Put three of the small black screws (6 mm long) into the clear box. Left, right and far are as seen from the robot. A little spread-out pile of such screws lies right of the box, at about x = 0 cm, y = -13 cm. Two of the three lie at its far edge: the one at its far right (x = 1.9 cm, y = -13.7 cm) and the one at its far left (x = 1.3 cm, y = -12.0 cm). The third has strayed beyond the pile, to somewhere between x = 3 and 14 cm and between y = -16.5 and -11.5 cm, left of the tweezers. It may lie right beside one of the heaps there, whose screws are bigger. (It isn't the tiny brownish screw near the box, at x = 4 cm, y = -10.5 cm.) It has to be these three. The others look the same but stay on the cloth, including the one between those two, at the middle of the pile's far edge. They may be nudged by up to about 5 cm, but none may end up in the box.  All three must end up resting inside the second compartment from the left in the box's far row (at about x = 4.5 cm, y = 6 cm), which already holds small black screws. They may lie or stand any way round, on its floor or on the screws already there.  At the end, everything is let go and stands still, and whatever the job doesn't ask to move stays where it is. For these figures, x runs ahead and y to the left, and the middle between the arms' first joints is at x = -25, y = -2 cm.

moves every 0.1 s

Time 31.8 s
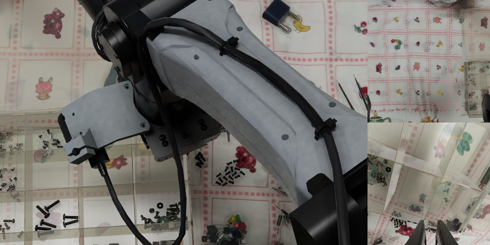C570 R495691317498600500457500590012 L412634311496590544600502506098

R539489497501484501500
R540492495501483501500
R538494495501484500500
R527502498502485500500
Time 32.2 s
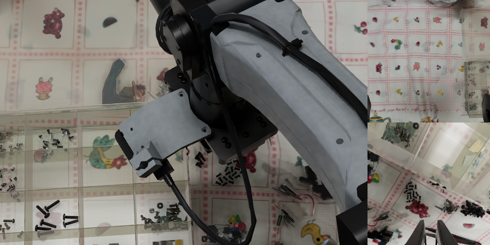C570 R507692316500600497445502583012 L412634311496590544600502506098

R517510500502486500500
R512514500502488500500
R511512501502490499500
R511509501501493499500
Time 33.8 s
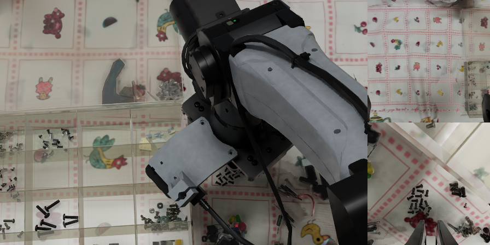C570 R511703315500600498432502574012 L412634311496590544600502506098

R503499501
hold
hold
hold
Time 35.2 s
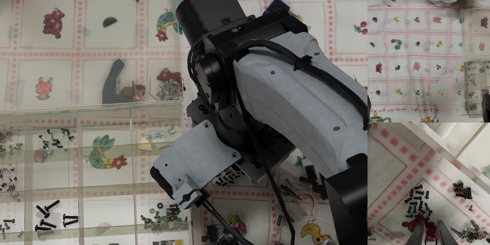C570 R512706316500600499433501574012 L412634311496590544600502506098

R500505499
R500504499
R500503500
R500503500
R500503500
R500502500
R500502500
R500502500499500500493
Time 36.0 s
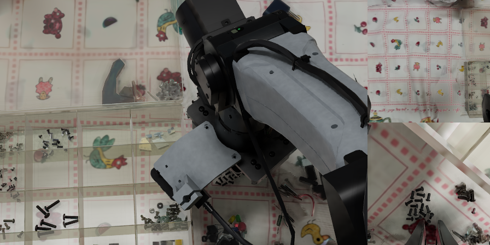C570 R512707316500600499432501574010 L412634311496590544600502506098

R500502500499500500493
R500502499
R500502499
R500502499
R500502499
R499496501501500500500
R498491503503500501500
R497481506507500503500
R496472509510500504500
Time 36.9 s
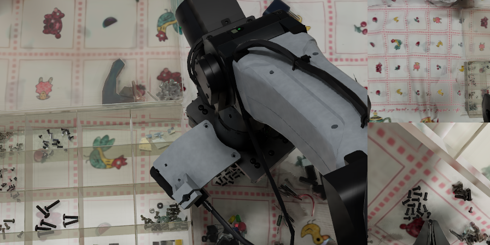C570 R512706316499600500432499574003 L412634311496590544600502506098

R497455507504500502500
R498443504497500498500
R495454511
R493473516505500502500
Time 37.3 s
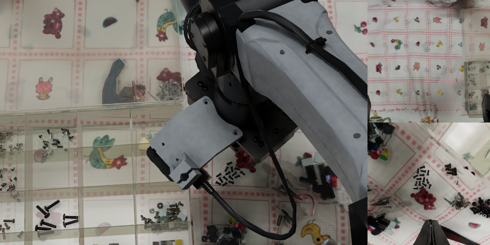C570 R512693316501600497432503574003 L412634311496590544600502506098

R496489507503500501500
R498492504
R497492505
R497492505
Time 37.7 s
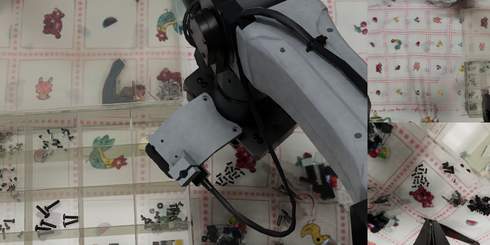C570 R512693317501600497432503574003 L412634311496590544600502506098

R498493505
R498495502
R499497501
R499498500
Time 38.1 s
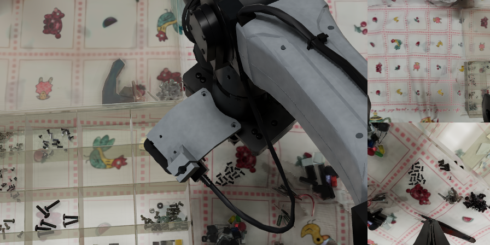C570 R511692318501600498432502574003 L412634311496590544600502506098

R499498500
R499498500
R499498500
R500498501
R500498501
R500498501
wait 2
R486494501500505500500
R472489502500511500500
R461487503501515501500
R458497502499518500500
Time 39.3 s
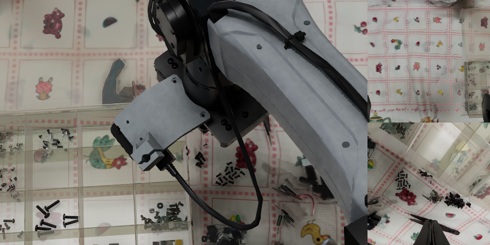C570 R503685319499600502438498578003 L412634311496590544600502506098

R458506500497520499500
R457510501497520499500
R457511500497521499500
R457510501497521499500
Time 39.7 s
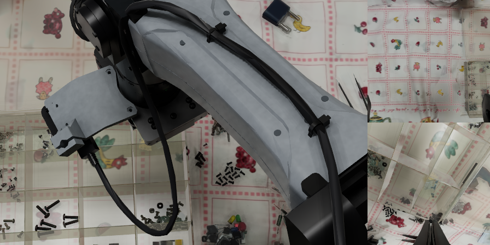C570 R488685319499600502451498587003 L412634311496590544600502506098

R458510501497521499500
R457510501497521499500
R456511501497521499500
R456511501498521499500
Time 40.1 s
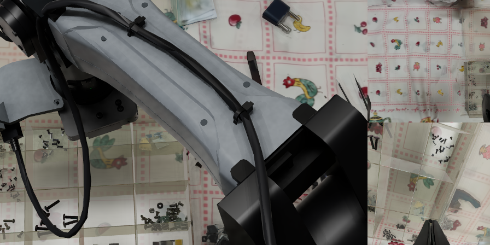C570 R474685320499600502467498595003 L412634311496590544600502506098

R459522500498522499500
R465530499498522499500
R471534499497520498500
R482527500497515498500
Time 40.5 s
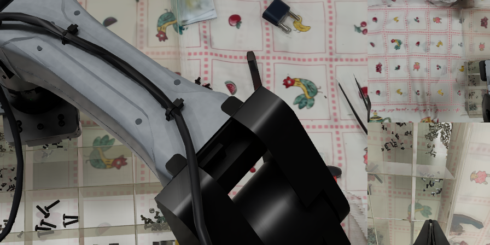C570 R463690319500600501485499599003 L412634311496590544600502506098

R489526501498509499500
R494526500499505499500
R497529499498503499500
R502530494496502497500
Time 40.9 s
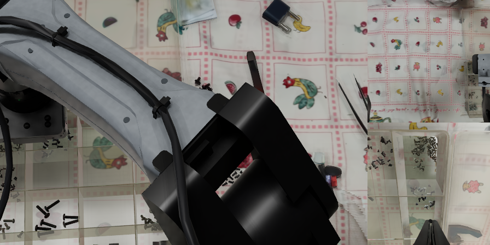C570 R460692321497600503491496600003 L412634311496590544600502506098

R503531492495501496500
R503531493496501496500
R503531493496501496500
R504531492495500496500
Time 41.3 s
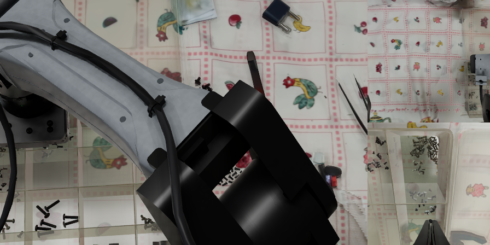C570 R461696321497600503492497600003 L412634311496590544600502506098

R503531492496500496500
R503531493496500496500
R504529492495500496500
R504525492495500496500
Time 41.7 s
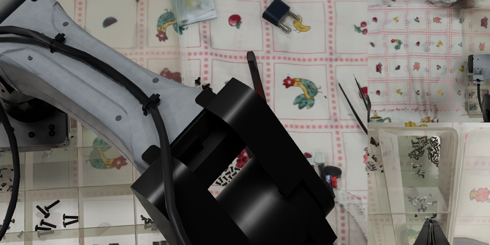C570 R461698321498600503492497600003 L412634311496590544600502506098

R504523492496500496500
R503522493496500496500
R503521492496500496500
R503521493496500496500
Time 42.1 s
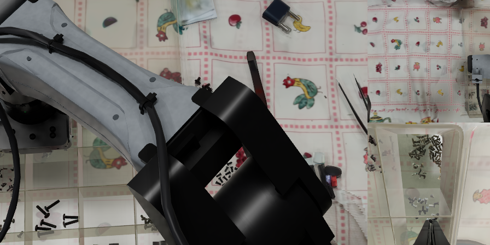C570 R461700321499600502492498600003 L412634311496590544600502506098

R503518493497500497500
R501511496
R500503498
hold
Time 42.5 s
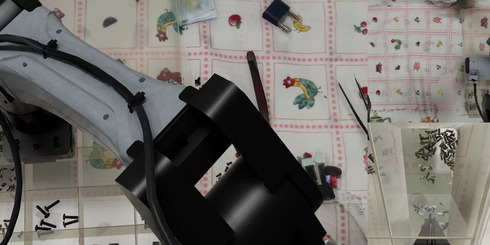C570 R462704319501600500492500600003 L412634311496590544600502506098

hold
hold
R499500500500500500506
R499500500500500500506
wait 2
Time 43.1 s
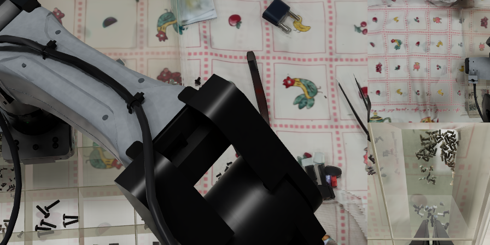C570 R462704319501600500492500600007 L412634311496590544600502506098

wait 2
R499493502501500502500
R498487503502500503500
R497476504504500505500
R495465505506500507500
R494452506509500510500
R493441507511500512500
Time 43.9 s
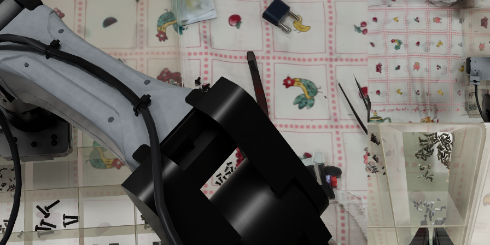C570 R461700320498600502492497600007 L412634311496590544600502506098

R497434505506500507540
R500433502501500501540
R499434504498500498540
R498443507497500497540
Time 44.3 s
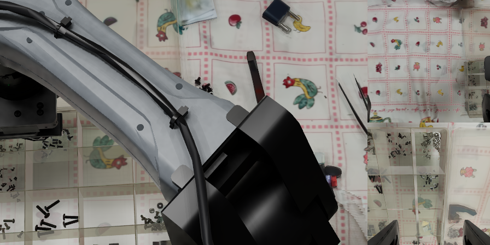C570 R461678319500600501492499600068 L412634311496590544600502506098

R498470506498500498539
R497489507500500500520
R500495504500500500506
R502495502
